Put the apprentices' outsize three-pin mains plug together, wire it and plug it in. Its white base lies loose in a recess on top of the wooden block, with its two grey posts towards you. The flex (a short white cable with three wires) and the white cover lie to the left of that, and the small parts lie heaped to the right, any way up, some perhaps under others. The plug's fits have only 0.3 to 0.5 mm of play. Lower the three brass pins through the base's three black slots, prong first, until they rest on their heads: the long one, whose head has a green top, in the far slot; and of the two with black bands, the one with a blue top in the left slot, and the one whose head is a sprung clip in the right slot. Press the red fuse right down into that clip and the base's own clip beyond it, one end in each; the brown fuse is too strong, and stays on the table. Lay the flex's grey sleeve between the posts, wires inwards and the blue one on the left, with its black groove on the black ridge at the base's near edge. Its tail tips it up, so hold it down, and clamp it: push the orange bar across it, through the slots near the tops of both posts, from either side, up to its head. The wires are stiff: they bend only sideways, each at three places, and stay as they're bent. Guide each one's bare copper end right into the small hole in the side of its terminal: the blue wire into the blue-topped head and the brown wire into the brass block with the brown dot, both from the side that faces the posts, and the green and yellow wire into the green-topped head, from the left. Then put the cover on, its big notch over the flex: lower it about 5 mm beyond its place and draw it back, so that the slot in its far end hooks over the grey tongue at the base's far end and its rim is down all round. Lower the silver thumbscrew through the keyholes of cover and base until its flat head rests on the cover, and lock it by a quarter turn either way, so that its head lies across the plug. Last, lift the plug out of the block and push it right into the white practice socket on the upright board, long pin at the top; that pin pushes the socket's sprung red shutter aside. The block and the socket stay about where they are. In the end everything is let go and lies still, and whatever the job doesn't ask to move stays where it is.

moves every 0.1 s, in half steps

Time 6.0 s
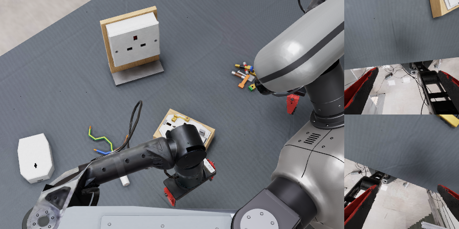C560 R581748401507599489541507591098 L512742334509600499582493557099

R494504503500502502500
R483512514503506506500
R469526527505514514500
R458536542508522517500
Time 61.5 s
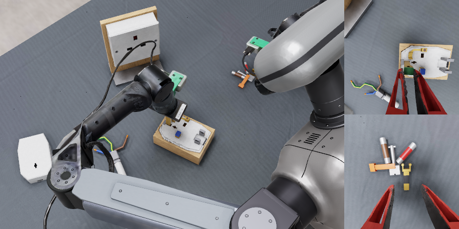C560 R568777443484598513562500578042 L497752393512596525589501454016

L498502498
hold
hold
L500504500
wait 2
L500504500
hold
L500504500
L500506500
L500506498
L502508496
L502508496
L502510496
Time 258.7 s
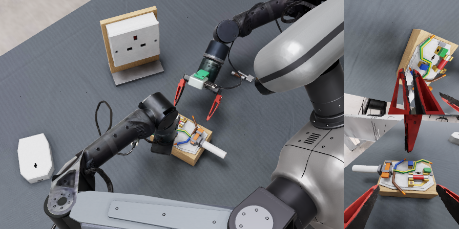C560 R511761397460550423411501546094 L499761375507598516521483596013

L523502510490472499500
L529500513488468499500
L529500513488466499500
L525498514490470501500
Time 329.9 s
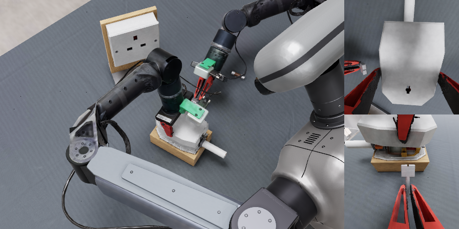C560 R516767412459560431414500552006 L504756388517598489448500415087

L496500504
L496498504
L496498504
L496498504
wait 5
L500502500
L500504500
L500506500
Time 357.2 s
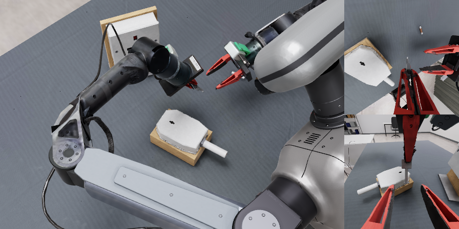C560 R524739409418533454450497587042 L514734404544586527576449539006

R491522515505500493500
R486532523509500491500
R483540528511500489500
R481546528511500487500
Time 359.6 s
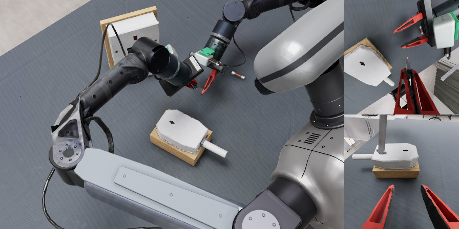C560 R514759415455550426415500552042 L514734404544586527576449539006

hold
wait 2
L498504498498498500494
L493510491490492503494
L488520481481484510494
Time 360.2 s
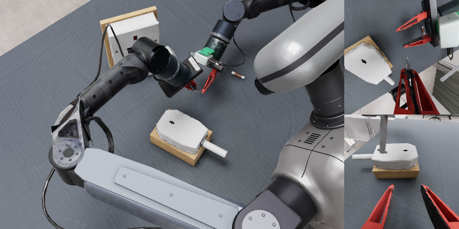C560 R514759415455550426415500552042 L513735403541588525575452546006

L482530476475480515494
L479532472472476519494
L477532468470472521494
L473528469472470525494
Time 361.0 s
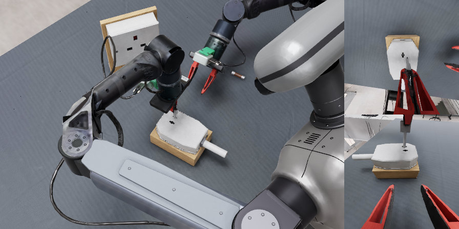C560 R514759415455550426415500552042 L500744392505600502553496585006

L491504491493488511494
hold
hold
hold
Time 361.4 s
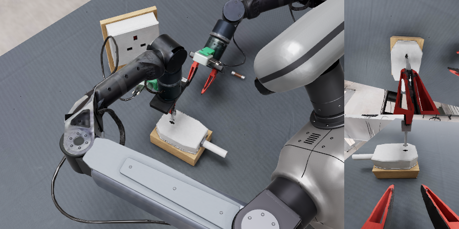C560 R514759415455550426415500552042 L499745391502600500550499587007

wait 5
L500502500
L500504500
L500506500
L498506500
L498504500
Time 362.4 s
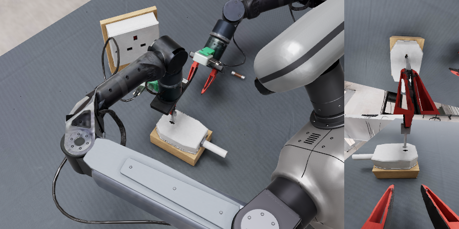C560 R514759415455550426415500552042 L499746391502600500550499587007

L498502500500502500494
L496504500
L496506500
L498506500
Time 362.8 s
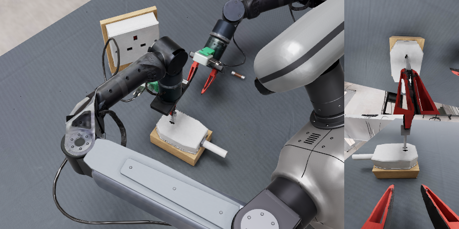C560 R514759415455550426415500552042 L499746391502600500551499586007

L498504500
L498504500
L498504500
hold
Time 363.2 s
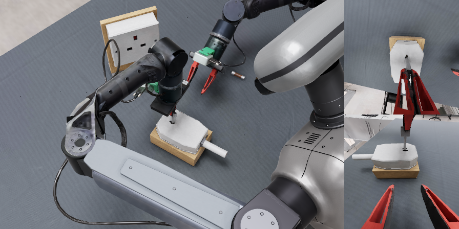C560 R514759415455550426415500552042 L499747391502600500551499586007

hold
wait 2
L496502500
L496502498
L496502498
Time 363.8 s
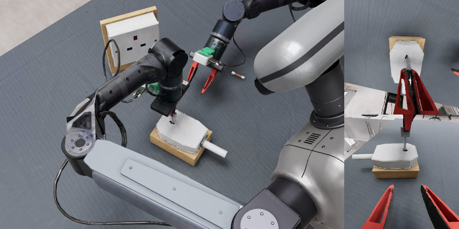C560 R514759415455550426415500552042 L499747391502600500552499586007

L494502499500498502494
L494502499
hold
hold
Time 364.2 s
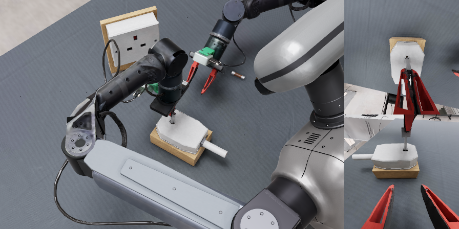C560 R514759415455550426415500552042 L499748391501600500551499586007

hold
L498500500
L500502500
hold
L502502500
L502502500
hold
L502502502
L500502502
L502504500
L502504500
L502504500
L502506500
L502508500
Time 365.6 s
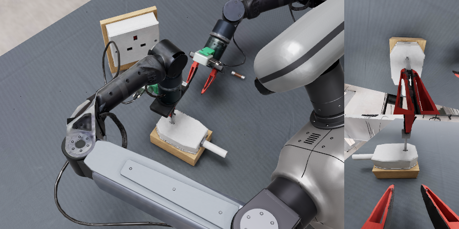C560 R514759415455550426415500552042 L499749391501600500551499586007

L500508500
hold
hold
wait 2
L502508500
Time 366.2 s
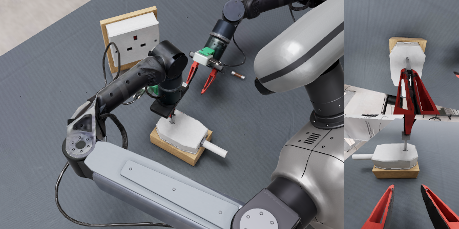C560 R514759415455550426415500552042 L499749391501600501551499586007

L502514502
L502510502
L502510502
L502510502
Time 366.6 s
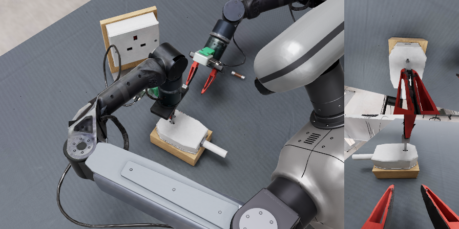C560 R514759415455550426415500552042 L499752391501600500550499586007

L502512502
L502510502
L502510502
L502508502
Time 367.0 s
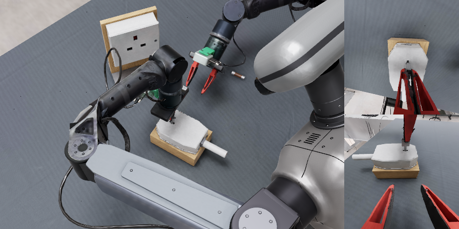C560 R514759415455550426415500552042 L499754391501600500550499586007

L502506502
L502506502
L502506502
L502504502
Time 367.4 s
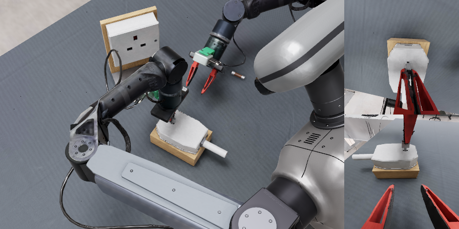C560 R514759415455550426415500552042 L499755391501600500550499586007

L502504502
L502504502
L502506502
L502506502
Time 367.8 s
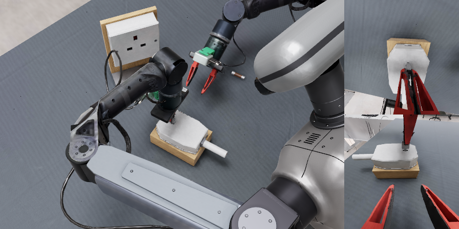C560 R514759415455550426415500552042 L499756391501600500550499586007

L502506502
L502504502
L502504502
L502506502
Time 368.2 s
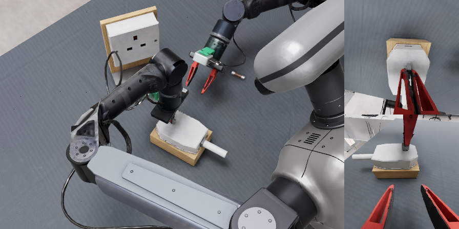C560 R514759415455550426415500552042 L499756391501600500550499586007

L502506502
L502506502
L502506502
L502506502
L502504502
L502504502
L502504502
L502504502
L502504502
L500504500
L500504500
L500504502
L500502500500516498494
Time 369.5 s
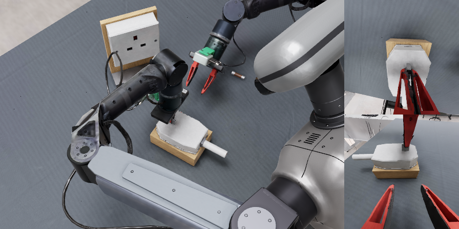C560 R514759415455550426415500552042 L499757391501600500553500585007

L500502500500532500494
L500502500500536500494
L500502500500538500494
L502502500500538500494
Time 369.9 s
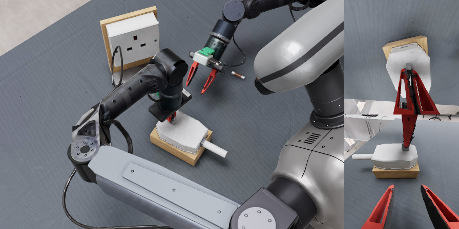C560 R514759415455550426415500552042 L499757391501600500574499567007

L500502498500536500494
L500502498500536500494
L502502498500538500494
L502502498500538500494
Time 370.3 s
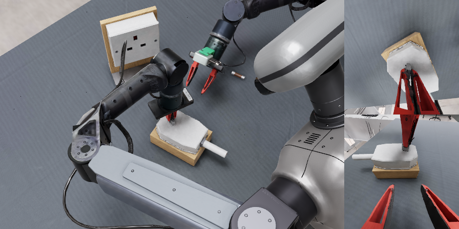C560 R514759415455550426415500552042 L499757391501600500590499544007

L502504498500538500494
L502502498500538500494
L502502498500538500494
L504502498500538500494
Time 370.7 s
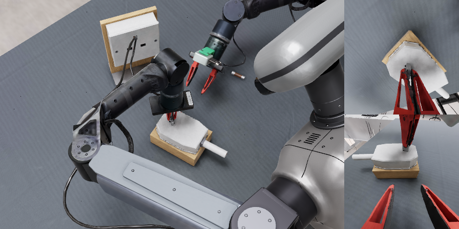C560 R514759415455550426415500552042 L499757391501600500599499517007

L504502498500538500494
L504502498500538500494
L504502498500538500494
L502502496500540500494
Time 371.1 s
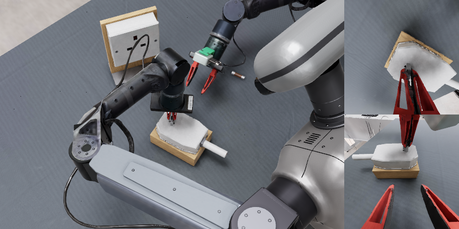C560 R514759415455550426415500552042 L499757391501600500599499488007

L502502496500540500494
L502502498500538500494
L502502498500538500494
L502502498500538500494
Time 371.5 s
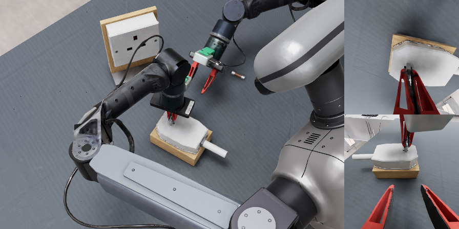C560 R514759415455550426415500552042 L499757391501600499592499460007

L502502498500538500494
L502502498500522500494
hold
hold
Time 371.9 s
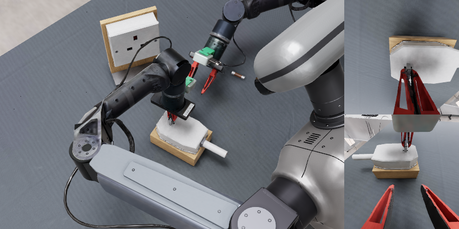C560 R514759415455550426415500552042 L499757391501600499586499449007

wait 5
R498496500498500502500
R496486502495504507500
R495474509489510511500
R496464517485514514500
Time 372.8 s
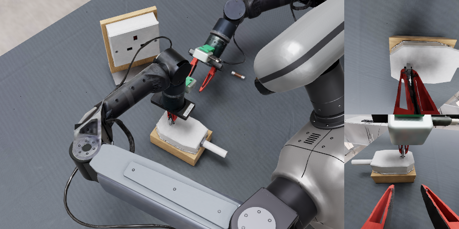C560 R512755415450543425416498555042 L499757391501600499586499449007

R499456528481520516500
R500452540480526518500
R501454552482532518500
R503458566483536516500
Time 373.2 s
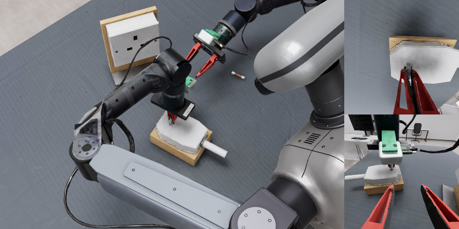C560 R510744423432525431428495569042 L499757391501600499586499449007

R508464576483538514500
R512472581485540510500
R516482583488540505500
R522490580492536501500
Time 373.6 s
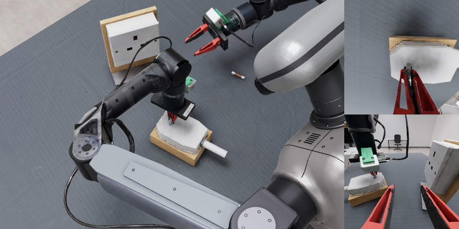C560 R510737438415514450449497586042 L499757391501600499586499449007

R523498574494532499500
R524502562496528498500
R521506546496520496500
R517506526496512496500
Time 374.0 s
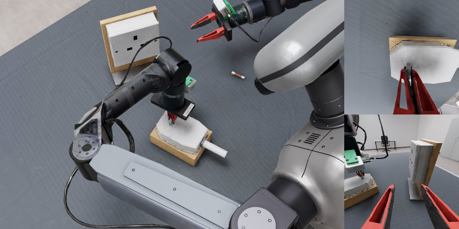C560 R513737449408513464464499593042 L499757391501600499586499449007

R509504511498506498500
R506504501
R504504498
R504504500
R504504500
R504504500
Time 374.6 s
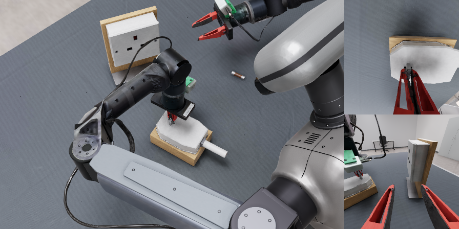C560 R513737450407513465465500594042 L499757391501600499586499449007

R504504498
hold
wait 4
L500500500
L500500500500500500524
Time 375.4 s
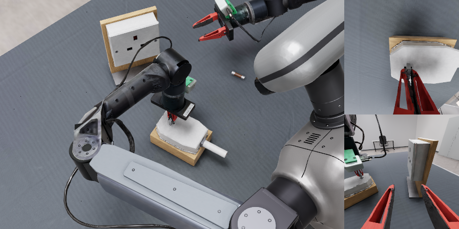C560 R514738449407514466465500594042 L499757391501600499586499449009

L500500500500500500524
L500498498500500500518
L498494502
L498492502
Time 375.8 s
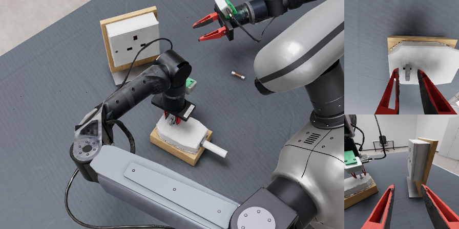C560 R514738449407514466465500594042 L500758391501600499586499449029

L498492502
L498494502
L496476500500498500540
L496458500500498500540
L492468501500462502540
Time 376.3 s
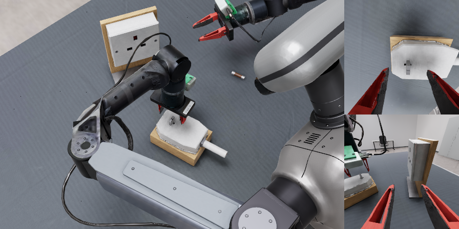C560 R514738449407514466465500594042 L499754392501600499589499454068

L496488498500428502537
L500500496500420500524
L500502498500418500510
L500502498500418500500
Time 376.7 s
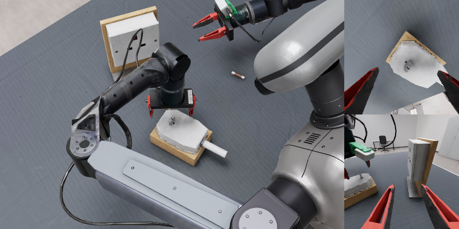C560 R514738449407514466465500594042 L499753391500600500599500513097

L500502498498418500500
L500502496498418498500
L500500498500418500500
L498500498500452500500
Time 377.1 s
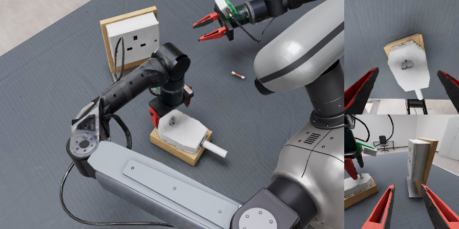C560 R514738449407514466465500594042 L499753391500600500577500564097

L498500498500490500500
hold
hold
L501516494491482487500
L507538489475446466500
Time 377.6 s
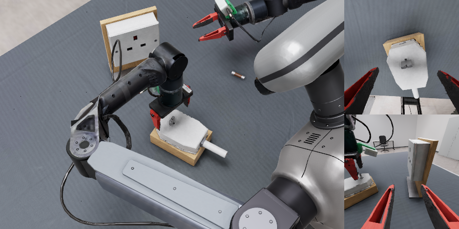C560 R514738449407514466465500594042 L500754391507600495568499573097

L507544491470436463500
L502526496482464480500
L500506500495490494500
hold
